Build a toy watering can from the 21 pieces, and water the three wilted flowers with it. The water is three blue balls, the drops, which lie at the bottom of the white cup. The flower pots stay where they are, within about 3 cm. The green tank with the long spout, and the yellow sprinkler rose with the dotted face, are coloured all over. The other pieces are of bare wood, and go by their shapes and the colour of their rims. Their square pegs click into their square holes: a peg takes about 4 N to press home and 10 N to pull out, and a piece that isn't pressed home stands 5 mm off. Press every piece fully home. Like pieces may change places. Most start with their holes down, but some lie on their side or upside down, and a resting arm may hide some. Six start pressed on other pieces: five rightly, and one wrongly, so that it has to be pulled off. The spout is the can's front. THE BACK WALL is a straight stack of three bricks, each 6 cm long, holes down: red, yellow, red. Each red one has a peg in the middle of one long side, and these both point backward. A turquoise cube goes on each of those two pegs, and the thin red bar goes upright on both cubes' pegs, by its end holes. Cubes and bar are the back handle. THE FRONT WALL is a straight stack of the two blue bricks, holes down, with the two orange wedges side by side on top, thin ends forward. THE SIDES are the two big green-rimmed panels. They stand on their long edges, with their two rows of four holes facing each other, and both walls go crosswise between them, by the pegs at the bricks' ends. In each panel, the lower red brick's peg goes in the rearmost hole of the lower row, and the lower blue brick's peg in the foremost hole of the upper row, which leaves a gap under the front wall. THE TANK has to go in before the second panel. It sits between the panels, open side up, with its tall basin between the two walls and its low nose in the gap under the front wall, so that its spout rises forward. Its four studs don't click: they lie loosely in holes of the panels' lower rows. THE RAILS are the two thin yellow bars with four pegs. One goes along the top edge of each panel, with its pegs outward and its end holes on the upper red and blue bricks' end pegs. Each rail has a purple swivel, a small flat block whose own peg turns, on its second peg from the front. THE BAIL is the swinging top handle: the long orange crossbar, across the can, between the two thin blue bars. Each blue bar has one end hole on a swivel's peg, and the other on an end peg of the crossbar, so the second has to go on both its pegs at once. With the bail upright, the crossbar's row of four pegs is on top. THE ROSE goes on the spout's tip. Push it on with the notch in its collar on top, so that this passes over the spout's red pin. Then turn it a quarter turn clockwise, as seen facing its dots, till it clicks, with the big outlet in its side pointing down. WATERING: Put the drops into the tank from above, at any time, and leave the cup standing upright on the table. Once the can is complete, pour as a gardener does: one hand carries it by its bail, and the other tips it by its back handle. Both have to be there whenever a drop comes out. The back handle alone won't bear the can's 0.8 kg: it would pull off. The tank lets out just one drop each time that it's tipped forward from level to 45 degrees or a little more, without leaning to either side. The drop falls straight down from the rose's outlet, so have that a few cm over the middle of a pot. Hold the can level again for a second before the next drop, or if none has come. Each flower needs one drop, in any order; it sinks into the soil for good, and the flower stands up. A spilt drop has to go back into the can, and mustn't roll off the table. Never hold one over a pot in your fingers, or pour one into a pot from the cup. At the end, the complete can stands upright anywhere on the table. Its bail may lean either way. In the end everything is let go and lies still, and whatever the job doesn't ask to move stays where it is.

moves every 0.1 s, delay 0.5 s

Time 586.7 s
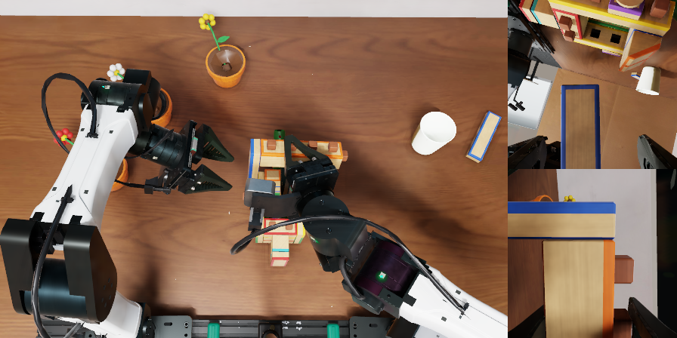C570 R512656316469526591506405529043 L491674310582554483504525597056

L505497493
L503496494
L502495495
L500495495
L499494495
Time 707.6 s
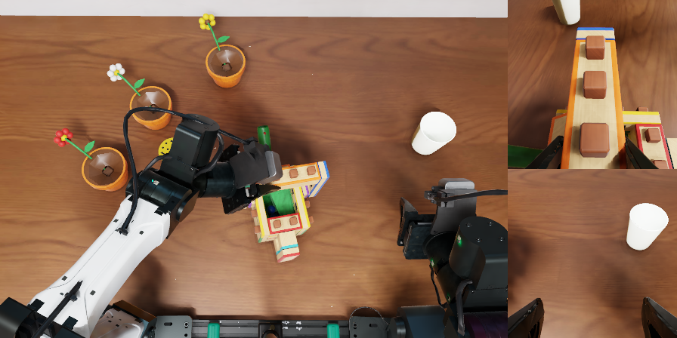C570 R569674297500559581600500501061 L509682306582554520522504402031

L495480517505461494490
L491480519506459495490
L488480519506458495490
L487479521507456496490
L486478523507455496490
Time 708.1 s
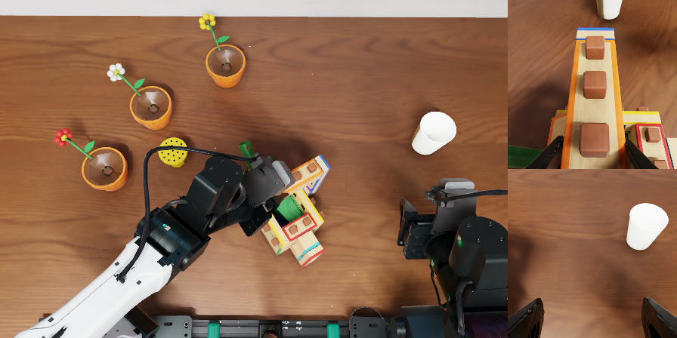C570 R569674297500559581600500501061 L512682302570556545553501415031

L486478524508454497490
L484478523509454497490
L484479522510454497490
L483479521511454497490
L483479519512456497490
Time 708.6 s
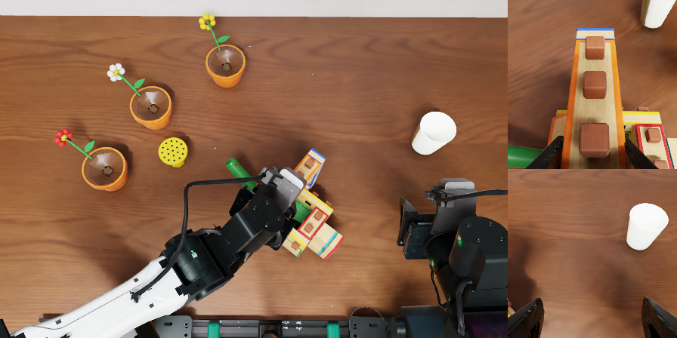C570 R569674297500559581600500501061 L515682301550557566579501439031

L485479518514459497490
L488480517516466497490
L492482517517472498490
L494486516516480500490
L496489516514486502490
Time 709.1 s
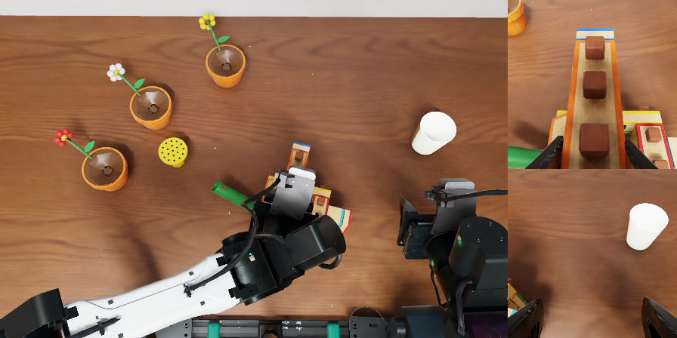C570 R569674297500559581600500501061 L517682302516561578597504478031

L497492515513491504490
L498495515512494506490
L497498514511495508490
L496500513509495509490
L496500513508496508490
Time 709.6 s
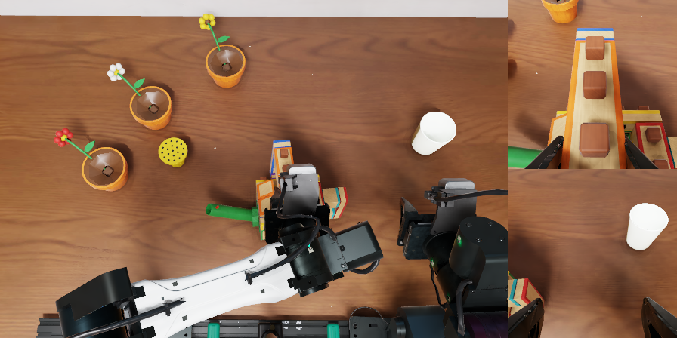C570 R569674297500559581600500501061 L516682303489558580599505510031

L496500512507496507490
L494500511507496507490
L495500511507496506490
L495500511507496505490
L494500510506497506490
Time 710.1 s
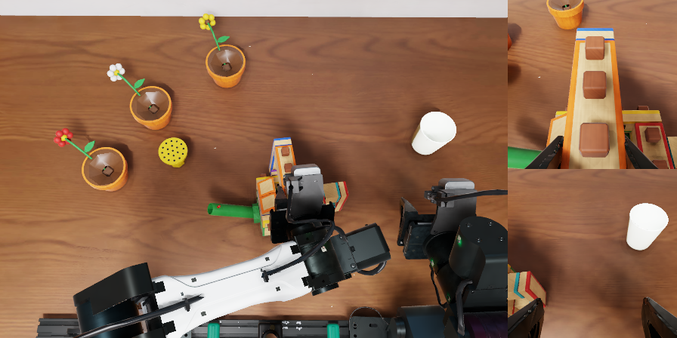C570 R569674297500559581600500501061 L517682304485555582599507512031

L494500510506497506490
L493500510506497506490
L493500510506496506490
L493500510506496506490
L496499505503498503490
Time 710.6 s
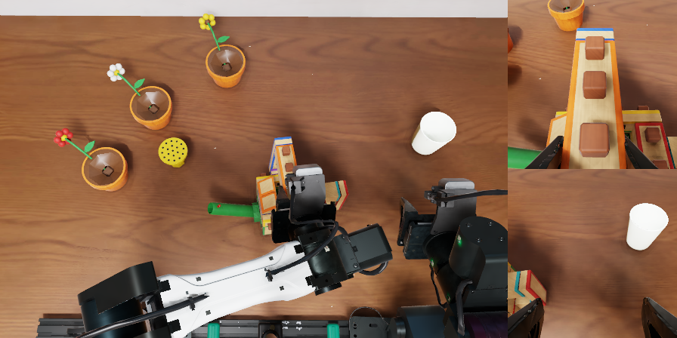C570 R569674297500559581600500501061 L517682305485555582599508513031

L500498501501500499490
L500498501
L498498501
L498498501
L498499501
L498499501
L498499501
L498498502
L498498502
L498499501
L498499501
L498499501
L498499501
L498499501
L498499501
L498499501
L498499501
L498499501
L498499501
L498499501
L499499501
L499499501
hold
L499499501
L499499501
L499499501
L499499501501500501540
L499499501501500501540
L499499501501500501540
L499499501501500501522
L499499501501500501516
L499499501501500501506
L499498501
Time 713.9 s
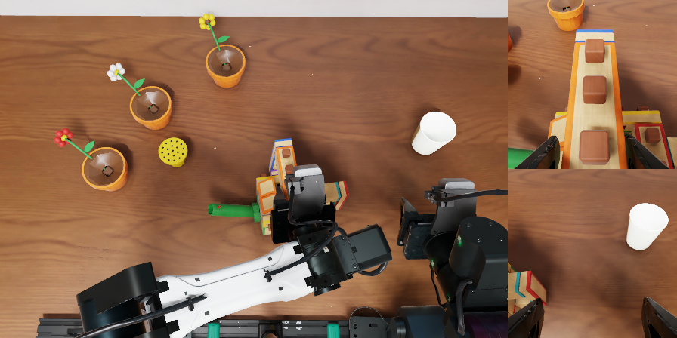C570 R569674297500559581600500501061 L517682304485555583599507513054

L499498501
L499498501
L499498501
L499499501
L499498501
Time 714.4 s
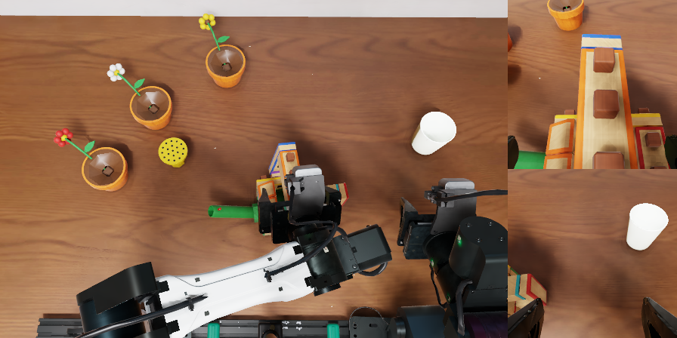C570 R569674297500559581600500501061 L517682304485554583599508513089

L499499501
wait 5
L503493500501500499500
L506488499501500497500
L507483496501500496500
L509478493501500495500
L511471489502500495500
L513466486502500494500
L514459486501500493500
L513455488501499493500
L508454496498501498500
L503458501495503503500
L495470511489507514500
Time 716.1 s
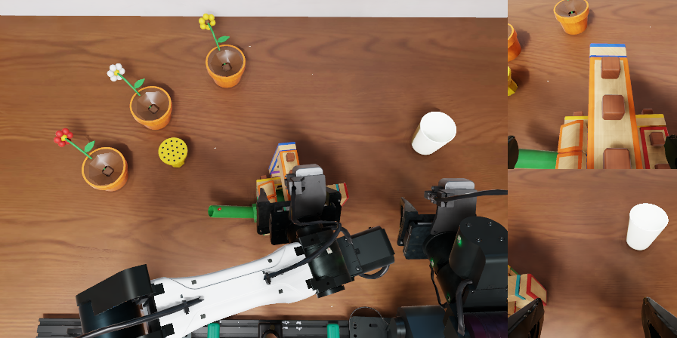C570 R569674297500559581600500501061 L516678303483554582599511513090

L488482518484511523500
L481496525478517532500
L478507527473523538500
L476513526468528540500
L475514525465532540500
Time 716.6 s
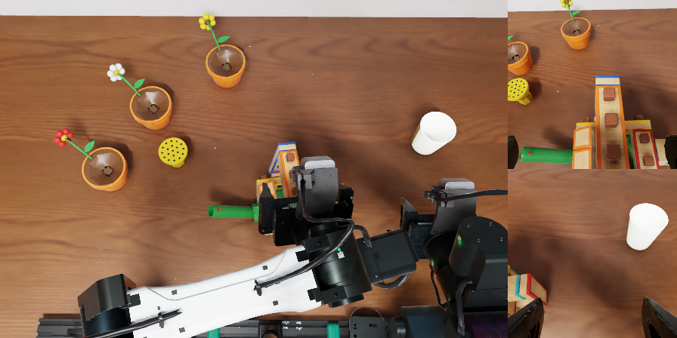C570 R569674297500559581600500501061 L515658301483555582598516510090

L476512524464536537500
L477512523463538534500
L477511521463541530500
L477511520463543527500
L476509518464545523500
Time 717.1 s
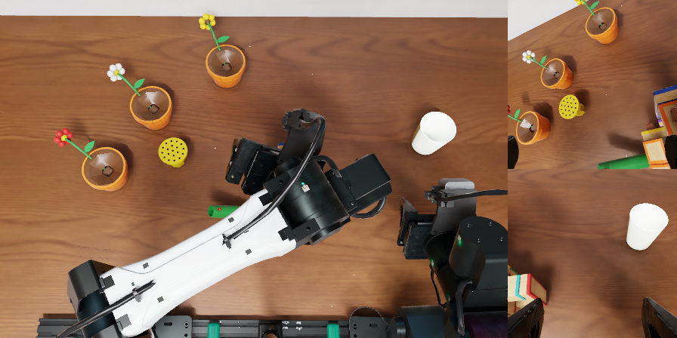C570 R569674297500559581600500501061 L502656312472565571585551487090

L477508517464547521500
L477507516466549518500
L478507516468550515500
L478507515470551512500
L479508514472551509500
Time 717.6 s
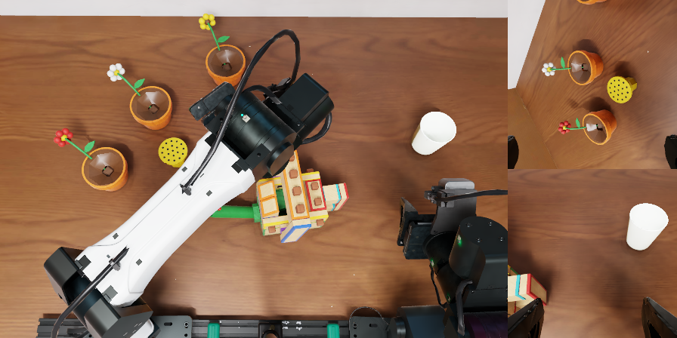C570 R569674297500559581600500501061 L484657322467577554545563437090

L484515514474548507500
L489521514477545504500
L497536513479537502500
L503548514482530499500
L508567508482521499500
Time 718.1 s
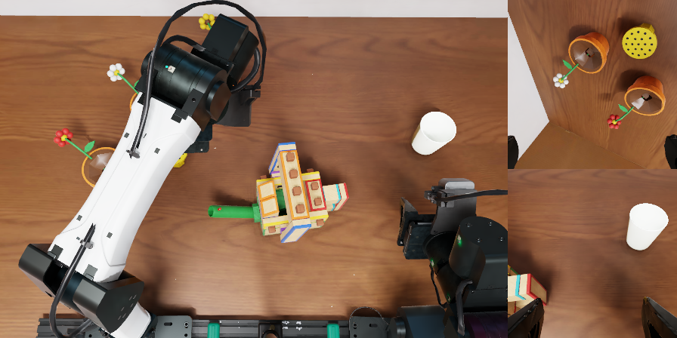C570 R569674297500559581600500501061 L466655329470587540491539408090

L510578504482514498500
L510580497483509497500
L508578493485505496500
L506567491487503496500
L506558490489501496500
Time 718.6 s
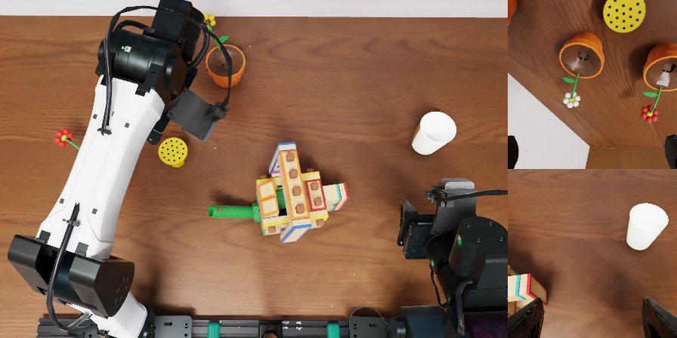C570 R569674297500559581600500501061 L456663335476592531450516415090

L506545492491501496500
L506535494492501495500
L507525496494501495500
L508520497494501495500
L509517497495501495500
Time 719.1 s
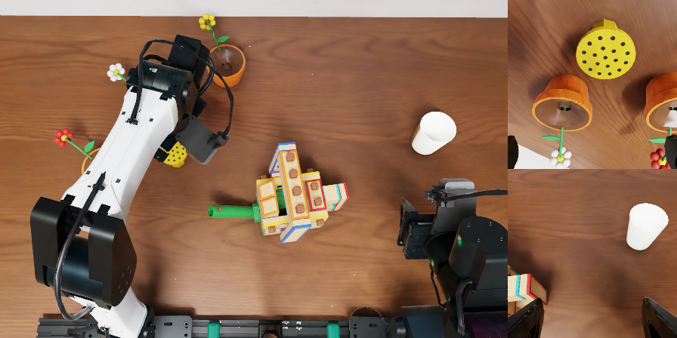C570 R569674297500559581600500501061 L455691335475595520442502418090

L509515498495500495500
L509515498495500495500
L509514498495500495500
L509514498495500495500
L509514498495500495500
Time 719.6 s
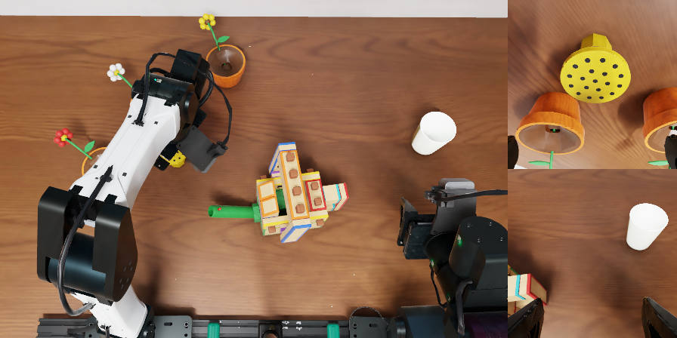C570 R569674297500559581600500501061 L454697334475595518442500419090

L509514498495500495500
L509514498495500495500
L508511498496500496500
L506506499498500497500
L504501500
L503501501
L502501501
L502500501
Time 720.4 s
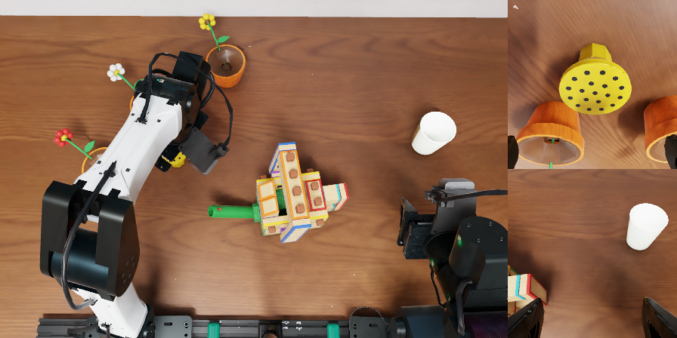C570 R569674297500559581600500501061 L456700333478596514442498419090

L502500501
hold
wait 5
L501499501
hold
hold
